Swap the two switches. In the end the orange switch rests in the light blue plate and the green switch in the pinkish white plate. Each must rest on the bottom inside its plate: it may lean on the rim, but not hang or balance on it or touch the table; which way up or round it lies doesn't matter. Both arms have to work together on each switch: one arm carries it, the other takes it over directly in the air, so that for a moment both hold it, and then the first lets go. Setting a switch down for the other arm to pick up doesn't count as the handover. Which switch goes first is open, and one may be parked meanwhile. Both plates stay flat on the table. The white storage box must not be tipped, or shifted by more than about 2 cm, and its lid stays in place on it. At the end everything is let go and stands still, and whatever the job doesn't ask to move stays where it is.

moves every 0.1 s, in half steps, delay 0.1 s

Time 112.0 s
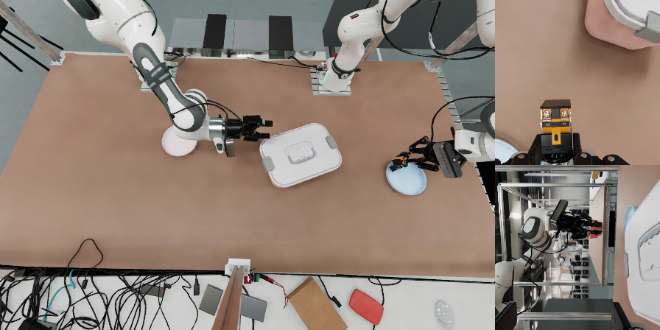C571 R526658339600500498500600500089e398587413 L662684320466592518454467582032e643577411

L596532478491512479490
L606538474489514477490
L587532481493512482490
L589536483493512482490
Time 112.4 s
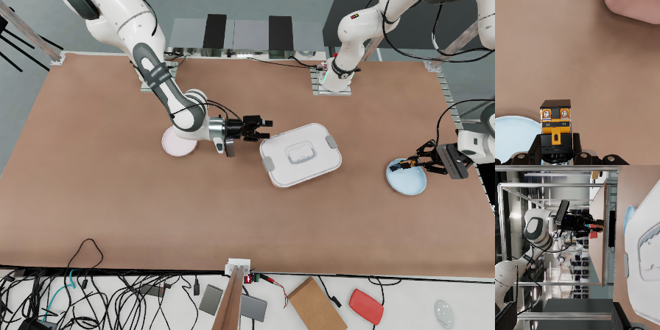C571 R526658339600500498500600500089e398587413 L673688317476596513457477587032e644578410

L593540482491512479490
L603546478489514477490
L583538487493512484490
L581548491495512482490
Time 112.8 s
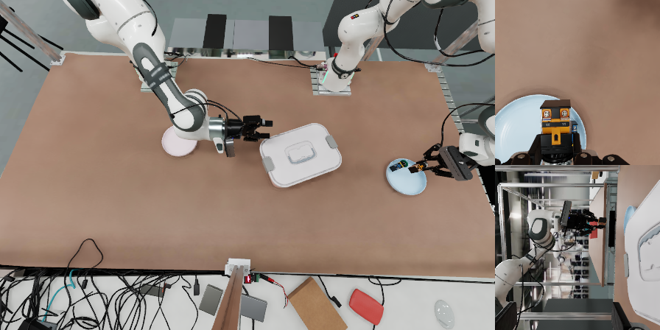C571 R526658339600500498500600500089e398587413 L684692314485599508460487591032e646580408

L581558491493512480490
L583564489491512479490
L568558496493510484490
L552560503497508488490
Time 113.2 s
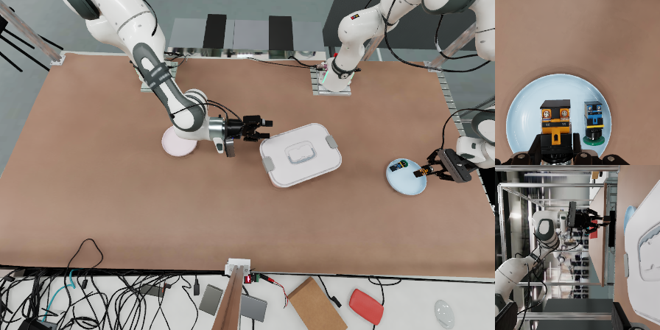C571 R526658339600500498500600500089e398587413 L693699311493600502465496593032e647582406

L540556506501506490490
L532554508500504492490
L528550508500504492490
L526544508502504492490
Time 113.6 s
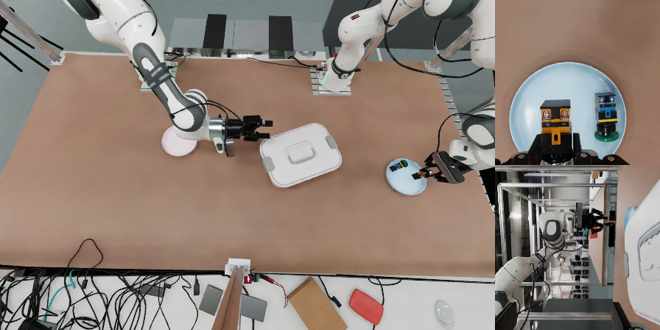C571 R526658339600500498500600500089e398587413 L696706310496600500467499594032e648584404

L523538509502504494490
L524534507502502494490
L524532507502502494490
L524532507502502494490
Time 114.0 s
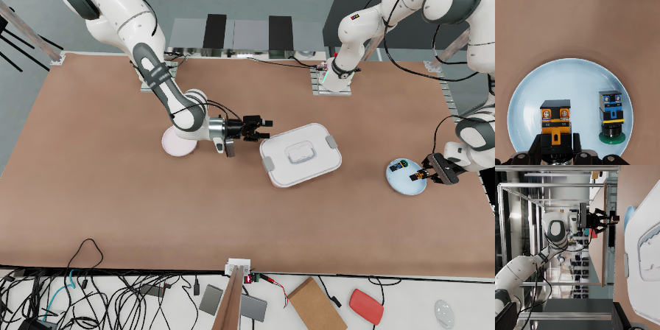C571 R526658339600500498500600500089e398587413 L697709310498600500468500595032e649585403

L521532509
L521526509
L519522509
L519516509
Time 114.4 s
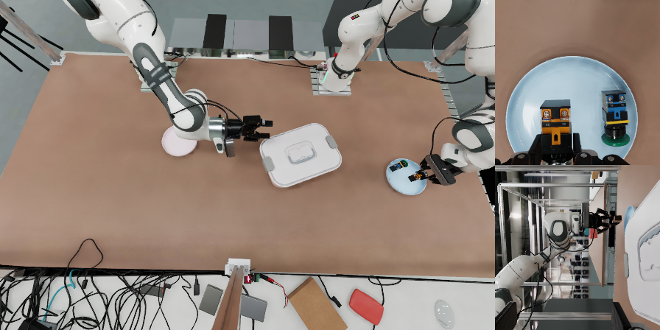C571 R526658339600500498500600500089e398587413 L697712310498600500468500595032e649586402

L519514509
L519512509
L519512509
L515512509
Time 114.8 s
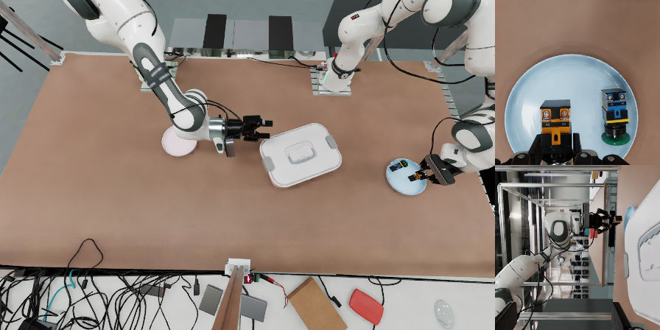C571 R526658339600500498500600500089e398587413 L698712310499600500468500595032e649587402

L510510505
L504506500
hold
L498498496
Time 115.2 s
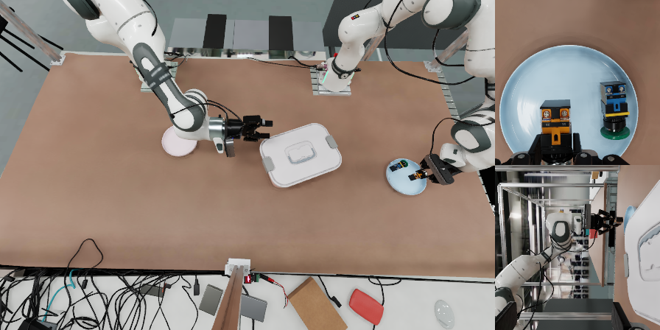C571 R526658339600500498500600500089e398587413 L700714311500600501469499595032e650587402

L498496496
L498496496
L498496498
L500496498
L500496498
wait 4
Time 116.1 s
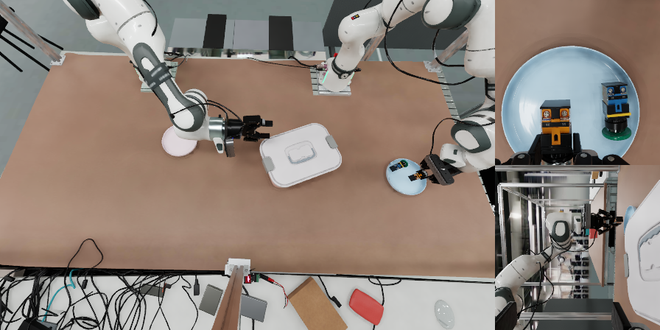C571 R526658339600500498500600500089e398587413 L700713311500600501468499595032e650587401

hold
L504506500
L506512498
L508530498
L508546496
L506544494
L506548492
L507544490
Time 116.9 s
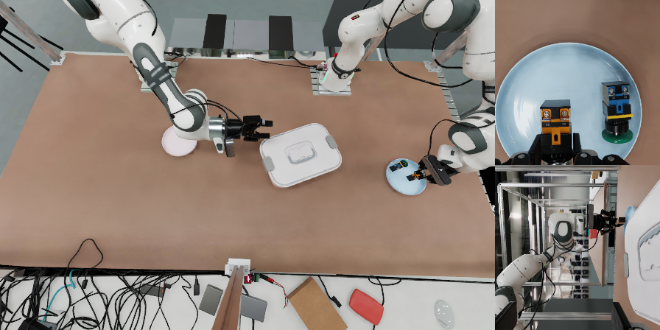C571 R526658339600500498500600500089e398587413 L700718312500600501468499595032e651589400

L507540490
L507532490
L505528490
L504526492
